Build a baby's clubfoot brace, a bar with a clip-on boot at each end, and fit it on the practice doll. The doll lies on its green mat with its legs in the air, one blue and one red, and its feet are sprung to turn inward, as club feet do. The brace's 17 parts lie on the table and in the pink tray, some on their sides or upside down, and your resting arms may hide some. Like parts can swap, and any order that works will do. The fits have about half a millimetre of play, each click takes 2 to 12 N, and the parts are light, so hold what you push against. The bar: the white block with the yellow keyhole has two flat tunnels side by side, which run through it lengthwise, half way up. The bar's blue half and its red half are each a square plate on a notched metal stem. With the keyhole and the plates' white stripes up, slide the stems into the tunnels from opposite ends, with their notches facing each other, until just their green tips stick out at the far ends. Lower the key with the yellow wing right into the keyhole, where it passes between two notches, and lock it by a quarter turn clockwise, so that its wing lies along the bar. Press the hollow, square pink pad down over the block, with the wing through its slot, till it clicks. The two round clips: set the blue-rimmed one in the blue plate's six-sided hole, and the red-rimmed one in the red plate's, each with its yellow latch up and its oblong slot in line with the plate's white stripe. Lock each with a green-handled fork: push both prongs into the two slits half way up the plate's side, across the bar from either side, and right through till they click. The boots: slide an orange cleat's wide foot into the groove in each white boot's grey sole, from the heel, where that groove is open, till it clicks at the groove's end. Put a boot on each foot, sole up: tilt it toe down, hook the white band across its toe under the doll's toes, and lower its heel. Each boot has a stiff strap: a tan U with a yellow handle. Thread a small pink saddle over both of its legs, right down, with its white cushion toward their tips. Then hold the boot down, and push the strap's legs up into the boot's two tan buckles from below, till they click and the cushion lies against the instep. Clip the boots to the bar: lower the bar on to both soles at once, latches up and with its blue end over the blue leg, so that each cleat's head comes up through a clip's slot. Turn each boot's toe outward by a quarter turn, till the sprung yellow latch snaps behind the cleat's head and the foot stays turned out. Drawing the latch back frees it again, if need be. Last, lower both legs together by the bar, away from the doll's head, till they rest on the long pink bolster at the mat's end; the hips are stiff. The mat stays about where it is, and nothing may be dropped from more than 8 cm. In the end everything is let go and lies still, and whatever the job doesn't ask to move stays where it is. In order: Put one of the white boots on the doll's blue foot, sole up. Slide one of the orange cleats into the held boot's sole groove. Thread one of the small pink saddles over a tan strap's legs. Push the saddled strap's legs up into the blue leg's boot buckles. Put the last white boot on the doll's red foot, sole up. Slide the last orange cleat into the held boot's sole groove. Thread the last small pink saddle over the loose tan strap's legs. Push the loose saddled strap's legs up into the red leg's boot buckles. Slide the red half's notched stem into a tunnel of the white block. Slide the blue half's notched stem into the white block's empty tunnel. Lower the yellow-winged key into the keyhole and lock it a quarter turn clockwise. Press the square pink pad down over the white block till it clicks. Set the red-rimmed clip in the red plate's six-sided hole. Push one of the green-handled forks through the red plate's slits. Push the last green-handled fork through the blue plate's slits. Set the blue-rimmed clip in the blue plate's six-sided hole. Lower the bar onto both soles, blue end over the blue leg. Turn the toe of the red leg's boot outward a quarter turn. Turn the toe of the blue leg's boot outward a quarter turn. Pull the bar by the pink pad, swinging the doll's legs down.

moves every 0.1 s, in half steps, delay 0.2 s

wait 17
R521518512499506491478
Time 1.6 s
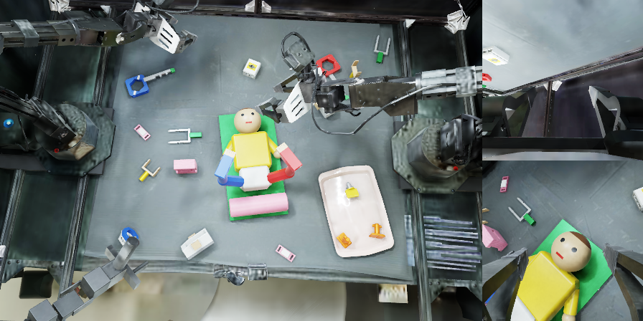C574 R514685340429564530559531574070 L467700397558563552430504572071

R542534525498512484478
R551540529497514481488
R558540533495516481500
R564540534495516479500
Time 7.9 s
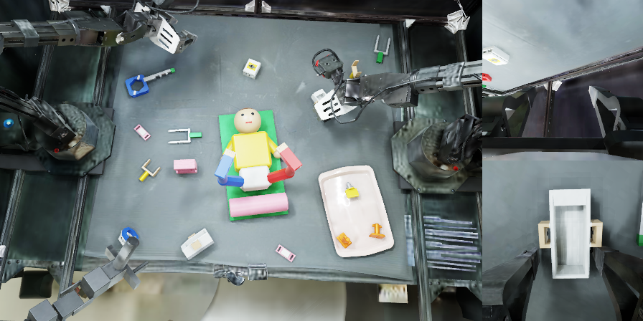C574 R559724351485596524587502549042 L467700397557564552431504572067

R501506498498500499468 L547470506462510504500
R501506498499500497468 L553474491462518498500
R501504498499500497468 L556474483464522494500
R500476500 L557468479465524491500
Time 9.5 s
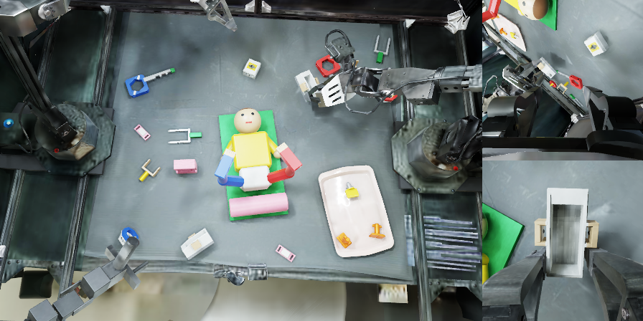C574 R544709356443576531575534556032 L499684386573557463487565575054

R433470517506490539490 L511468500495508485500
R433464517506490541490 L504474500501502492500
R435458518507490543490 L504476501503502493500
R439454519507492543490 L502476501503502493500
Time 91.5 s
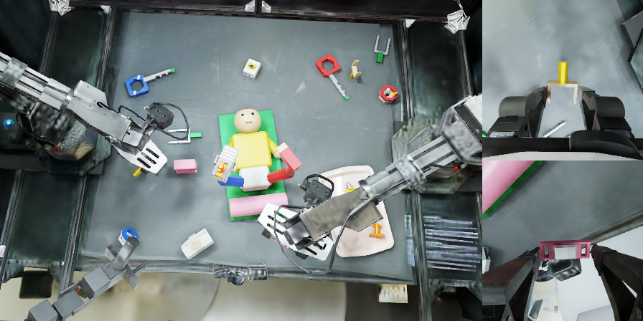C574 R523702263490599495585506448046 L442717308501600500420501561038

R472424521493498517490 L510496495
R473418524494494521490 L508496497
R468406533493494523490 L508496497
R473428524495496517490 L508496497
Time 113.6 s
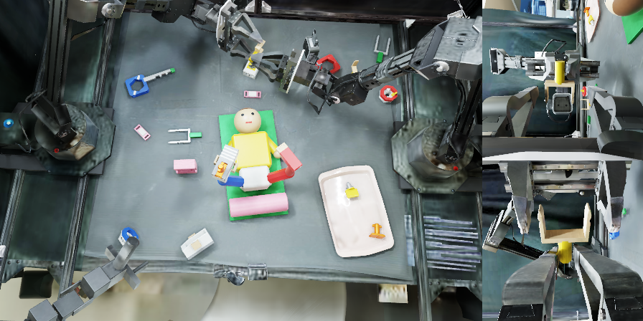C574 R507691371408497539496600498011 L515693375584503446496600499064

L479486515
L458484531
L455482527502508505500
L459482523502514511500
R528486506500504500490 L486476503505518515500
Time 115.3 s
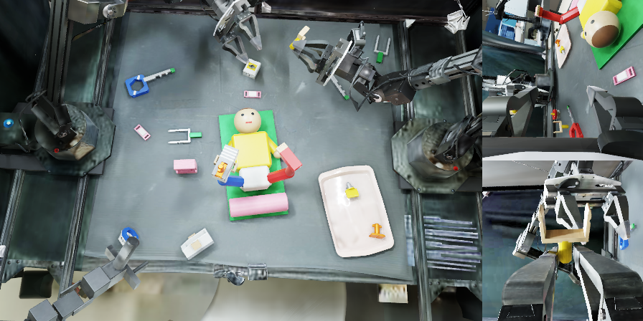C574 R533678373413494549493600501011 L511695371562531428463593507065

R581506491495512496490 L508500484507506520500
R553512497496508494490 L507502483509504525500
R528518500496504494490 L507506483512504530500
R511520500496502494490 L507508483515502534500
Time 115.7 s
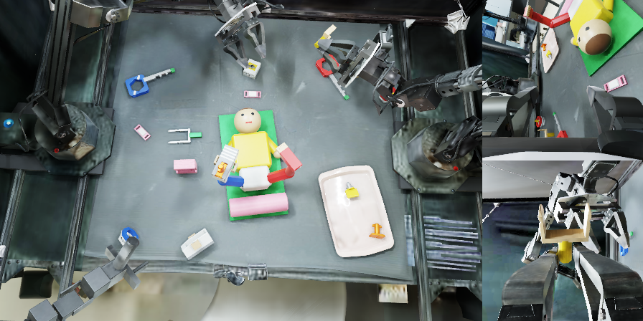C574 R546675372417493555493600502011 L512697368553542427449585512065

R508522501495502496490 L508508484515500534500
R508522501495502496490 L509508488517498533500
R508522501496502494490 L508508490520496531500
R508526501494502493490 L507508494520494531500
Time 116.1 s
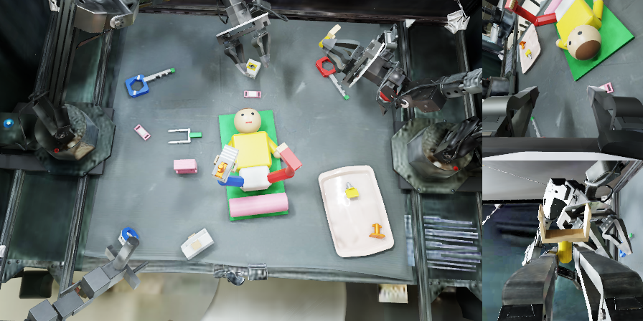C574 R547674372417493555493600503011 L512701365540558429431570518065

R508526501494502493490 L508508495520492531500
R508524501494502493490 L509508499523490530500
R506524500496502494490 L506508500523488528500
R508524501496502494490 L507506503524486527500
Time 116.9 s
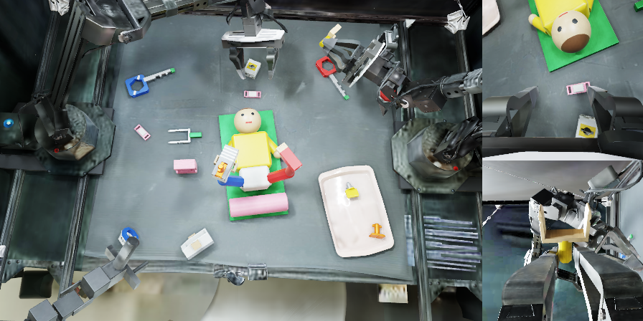C574 R548674372418493556493600503011 L513709364517585450406530519065

R506524500495500496490 L497508503521486519500
R507520503495502496490 L496506505516488513500
R507522503495502496490 L499500504512492507500
R507526503493502495490 L499500504512492507500
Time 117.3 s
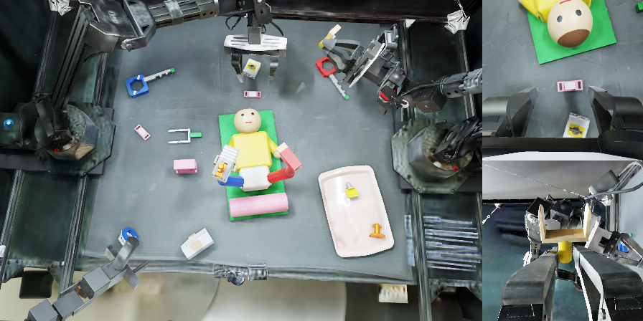C574 R547674371417492555493600503011 L512713364507592462402513513065

R507526503493502495490 L496502505513490510500
R507526503494502493490 L495504502515490512500
R507526503494502493490 L493504502513490511500
R507526503493502495490 L497498501509494505500
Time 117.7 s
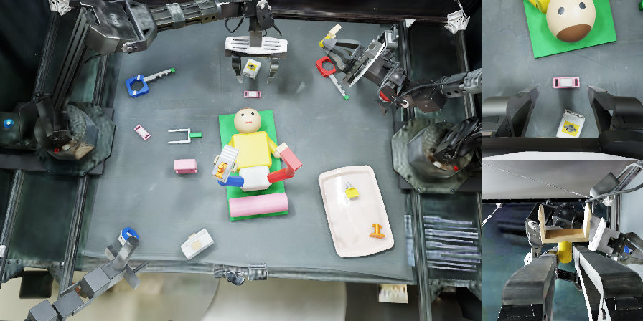C574 R547674371417492555493600503011 L511714364503595469400505508065

R507524503493502495490 L499494502
R507526503493502495490 L499492502
R507526503494502493490 L499492502
R507526503494502493490 L501490503
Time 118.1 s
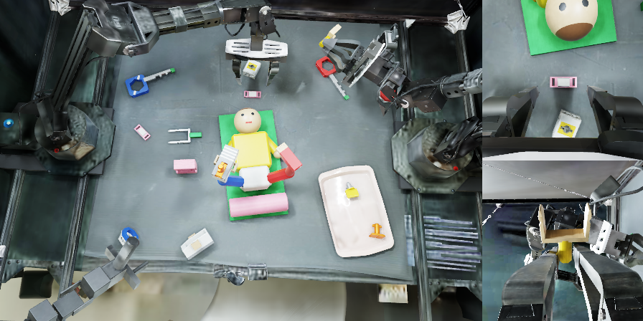C574 R547674371417492555493600503011 L510716364499596473400501506065

R507526503494502493490 L500490500
R507526503493502495490 L501490503
R507526503493502495490 L499492502
R508524501493502495490 L499492502
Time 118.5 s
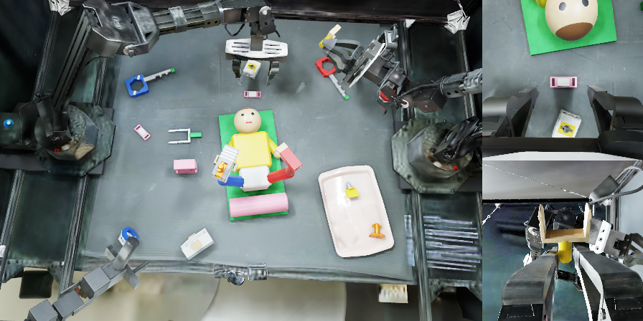C574 R547674371417492555493600503011 L510716364499596473400501506065

R507524503494502493490 L502490501
R507524503494502493490 L499492502
R507524503493502495490 L499490502
R507522503495502496490 L499490502
R507520503495502496490 L501490503
R507522503495502496490 L499492502
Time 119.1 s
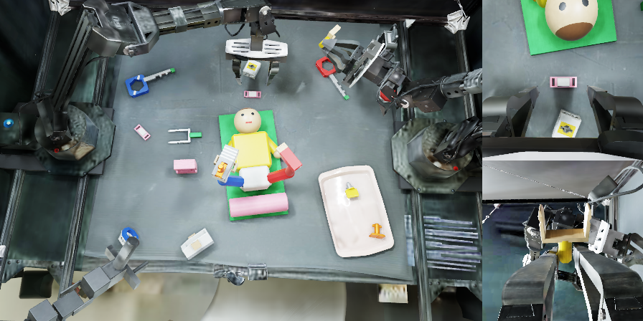C574 R547674371417493555493600503011 L510716364499596473400501506065

R507524503493502495490 L499490502
R507524503493502495490 L501490503
R507524503493502495490 L499490502
R507524503493502495490 L502490501
R507524503494502493490 L501512498
R507524503494502493490 L501528496
R508524501493502495490 L501528496
R507522503495502496490 L500526496502500501500
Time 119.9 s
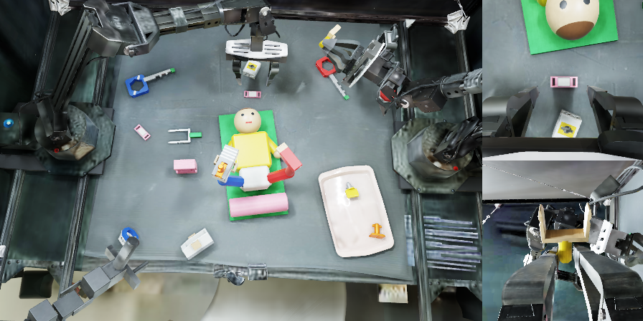C574 R547674371417493555493600502011 L511718364500596473400501505065

R507520503495502496490 L500522494
R507522503495502496490 L498520495
R507524503495502496490 L498514495
R507524503494502493490 L499512497
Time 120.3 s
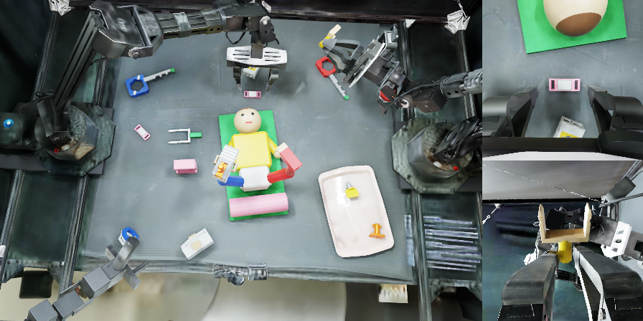C574 R547674371417493555493600503011 L511723364499596474400500505065

R507526503494502493490 L497510497
R507526503494502493490 L498512495
R507522503495502496490 L498510493
R506520502495502496490 L498506495
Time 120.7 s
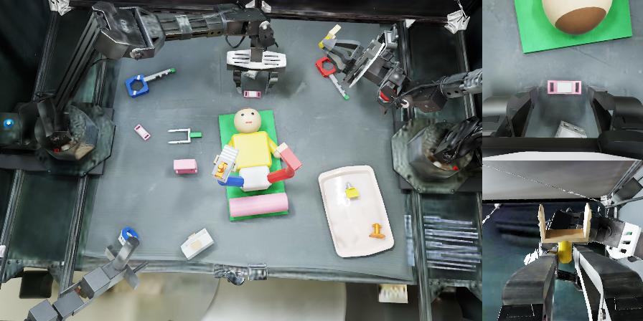C574 R547674371417493555493600502011 L511726363499596474400500505065

R507524503494502493490 L500502496
R506524500494502493490 L497502497
R507524503495502496490 L496502499
R508522501495502496490 L497502497
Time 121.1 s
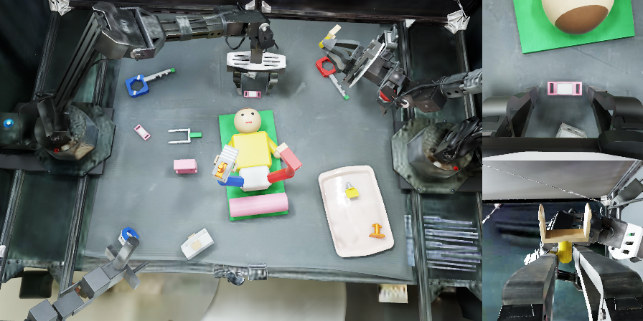C574 R547674371417493555493600502011 L511727363499597474400501505065

R506522500495502496490 L500502496
R506526502494502493490 L499502497
R506526500494502493490 L497502497
R506526500494500493490 L499502497
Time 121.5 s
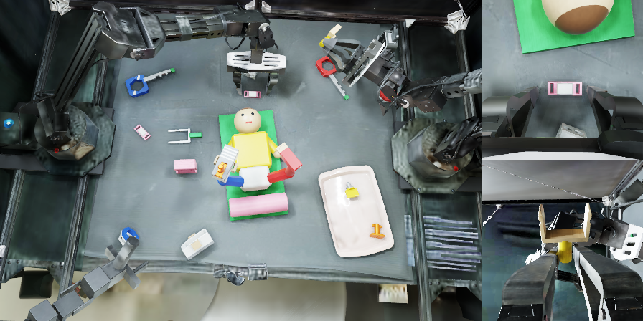C574 R548674372417492556493600503011 L511727363499597474400501505065

R506524500496500494490 L497504497
R504524500496500494490 L499502497
R507524503495502496490 L497502497
R507524503493502495490 L497502497
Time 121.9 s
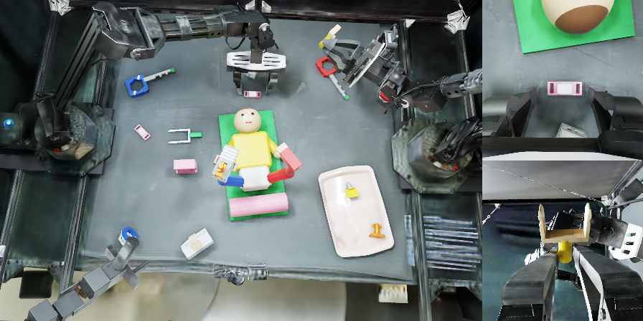C574 R547674371417493555493600503011 L511727363499597474400501505065

R507526503494502493490 L497502497
R506526500494502493490 L497502497
R507524503493502495490 L497502497
R508524501495502496490
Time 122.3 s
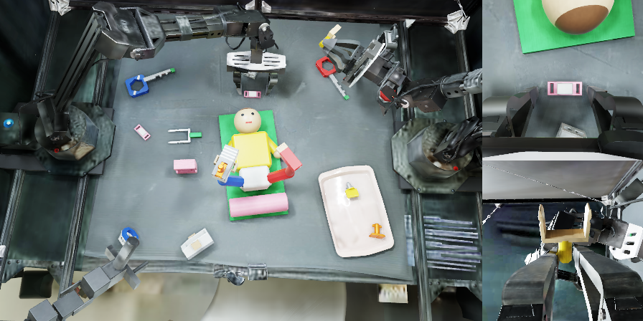C574 R547674371417493555493600503011 L511727363499597474400501505065

R508524501495502496490 L497502497
R506526502494502493490 L497502497
R506528502494502493490 L497500497
R507526503494502493490 L498502495
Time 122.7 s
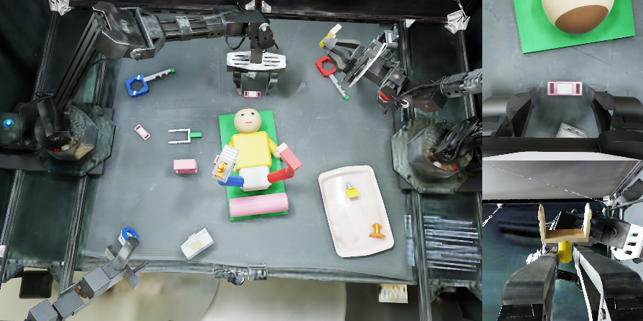C574 R548674371417492555492600503011 L511727363499597474400501505065

R506524500494502493490 L497504497
R506524500494502493490 L497502497
R506524500496502494490 L497502497
R506522500495500496490 L497502497
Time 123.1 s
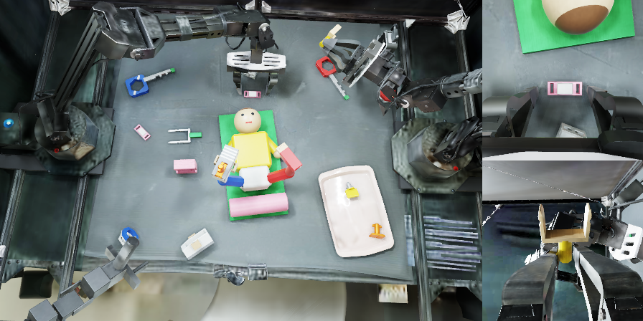C574 R548674372417493556493600502011 L511727363499597474400501505065

R504522500495500496490 L497502497
R506524500495502496490 L497502497
R506524502494502493490 L497504497
R506526500494502493490 L497502497
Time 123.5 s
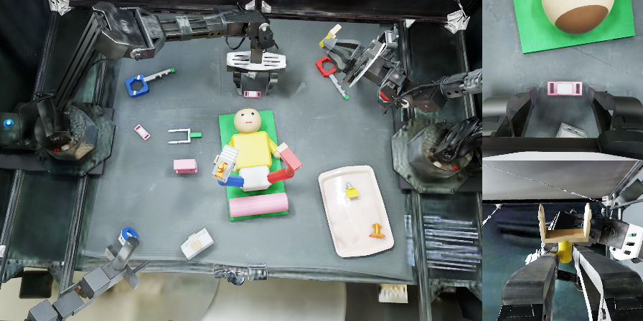C574 R548674372417492555493600503011 L511727363499597474400501505065

R506524500494502493490 L497502497
R504524500496500494490 L497502497
R505522498496500494490 L497502497
R504522500495500496490 L497502497
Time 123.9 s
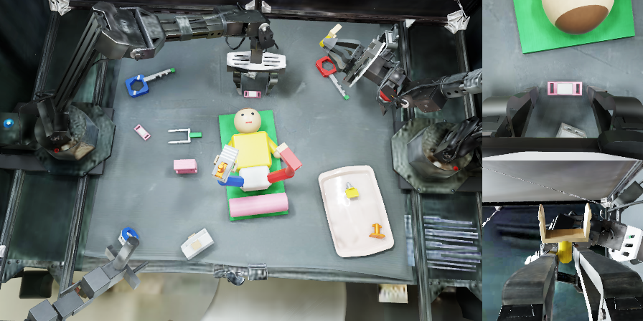C574 R548674372418493556493600502011 L511727363499597474400501505065

R504524500495500496490 L497502497
R506522500495502496490 L497502497
R506528500494502493490 L497502497
R506526500494502493490 L497502497
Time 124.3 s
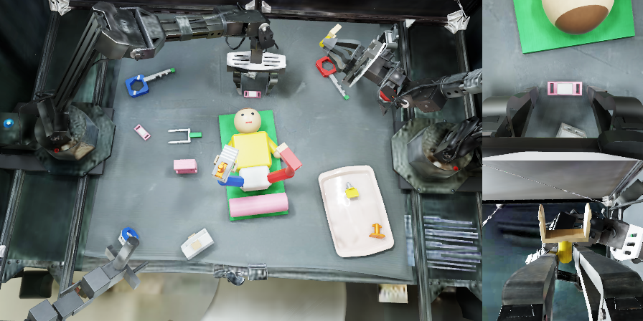C574 R548674372417492556492600503011 L511727363499597474400501505065

R506528502494502493490 L497502497
R504526500494500493490 L497502497
R504526500494500493490 L497504497
R509550493500502478490 L497502497502500501460
R514572486505502465490 L497502497502500501460
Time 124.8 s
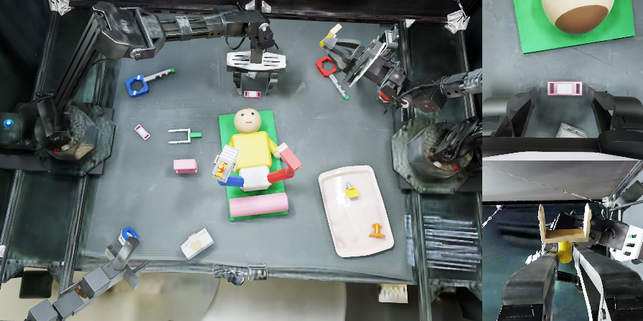C574 R548674372417492556493600503011 L511727363499597474400501505065

R517588483508502458490 L494502498501500503460
R517592479507498455490 L494502500501500503460
R514586480509498456490 L493502497501502503460
R511582483511496455490 L493502497501500503460
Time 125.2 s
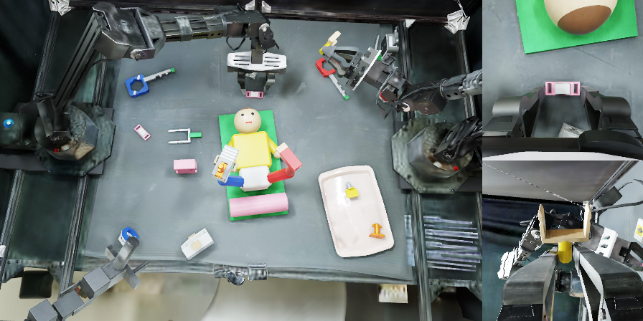C574 R549681370418502557509599510011 L511727363500597474400502505046

R504570484514496458490 L493474497
R500566489516496459490 L494444498
R495560492517494462490 L499418502502490501490
R491552495518492464490 L510396508506480496490
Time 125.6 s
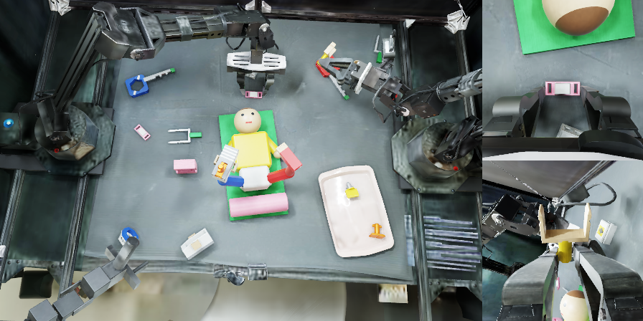C574 R549690368419514557531592522011 L510727362498596473400499505046

R492538499511496477490 L513408510507482494490
R489536500511496477490 L514416514507476494490
R485538500517492472490 L513416516507466494490
R478538500521490468490 L512406518507460492490
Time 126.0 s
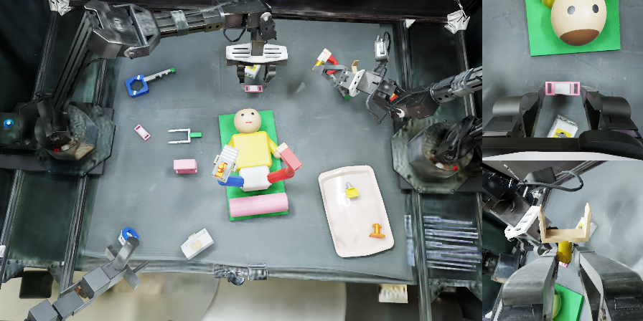C574 R547696368420520556545582535011 L510717362498596474400496495046

R476538501523490468490 L511404521507458492490
R470536499523490468490 L509404525505456491490
R470534501522490470490 L508406524505456493490
R467532502522490470490 L504406523505456493490
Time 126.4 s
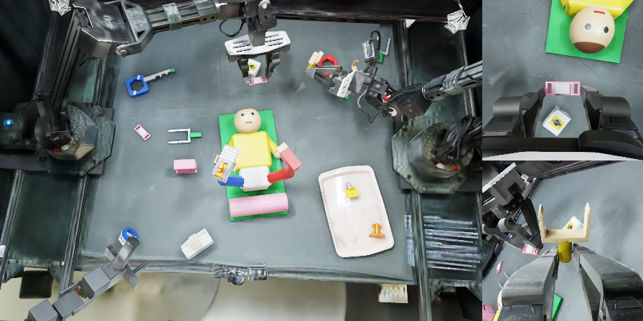C574 R543699368420524556555566551011 L512707364503597476404496472046

R464530503524488471490 L501404524505456491490
R461526502524488473490 L500404522504458491490
R458522503525488473490 L498402523504456491490
R447514503527488476490 L496404522504456491490
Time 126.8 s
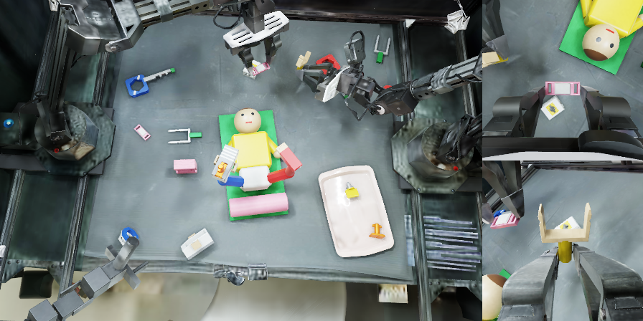C574 R536701369421527555561545565011 L513696366509597479415497448046

R441508503528486479490 L493404519503456493490
R435496507526488482490 L491410518501460492490
R437490508524490488490 L492420514501466492490
R443488508518494492490 L492430516502470490490
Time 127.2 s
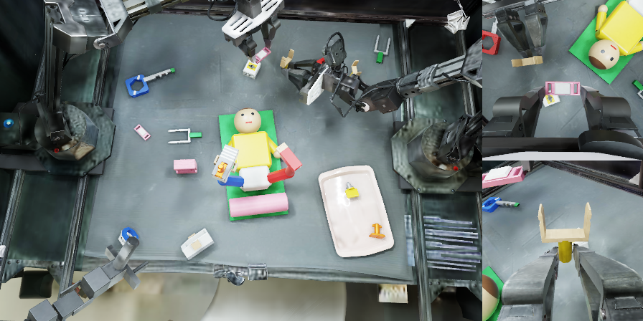C574 R526700370420526554559522577011 L513685368515597482431497428046

R453492505513494494490 L493452512503480493490
R464496505510496495490 L494468510503488493490
R471500504508498497490 L495480507502492494490
R476502501503498497490 L493484506502494494490
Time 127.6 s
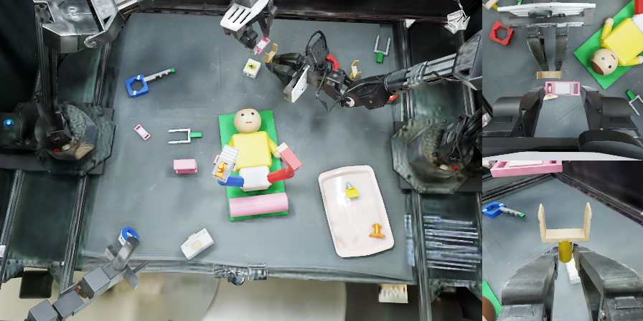C574 R517695371418521554556509582011 L512678369519597484442498418046

R478506500501498496490 L492486505501494496490
R484506502501498496490 L493482506501494496490
R485508500503498497490 L493482508501494496490
R485508500 L491484507501496496490
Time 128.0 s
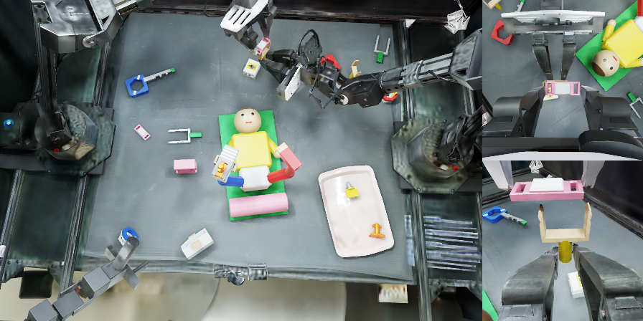C574 R513692371418519553555504583011 L512679369520597485444498417046

R483506500501498496490 L493484508501496496490
R488508498 L493482508502496494490
R494514500 L493480506502496494490
R498516499 L493482506501496496490
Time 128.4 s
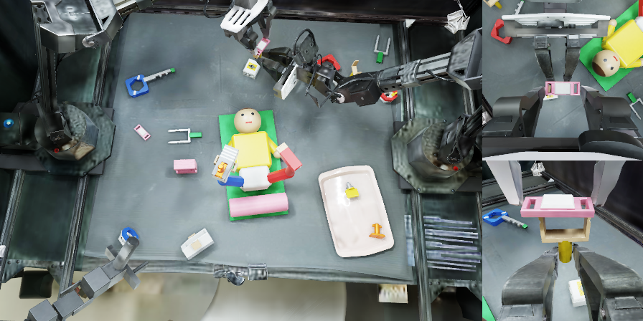C574 R510691372417518553554501584011 L512679369520597485444498417046

R496514499 L492480505
R496512500 L493480506
R496514499 L493482506
R498514499 L493482506
R498514499 L493480506
R499514497 L493480506
R499516497 L493482506
R499516497 L493480506
R499514497 L493480506
R498514499 L493480506
R498512499 L493482506
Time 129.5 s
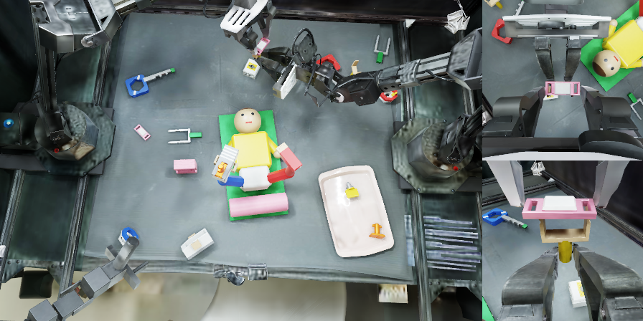C574 R510691372417519553554501584011 L512679369520597485445499417046

R498508499 L493480506
R498506499 L494484504
L497492503
R499504502 L497494503
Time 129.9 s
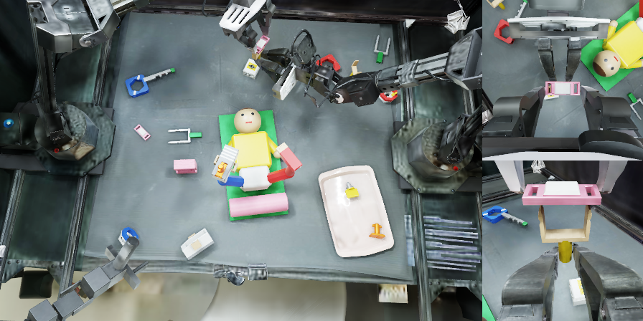C574 R510692371417520553554500584011 L512678370521597486445500416046

L497494501
L497494501
L499494502
R500504500 L497494503
L497494501
L499494502
L499494502
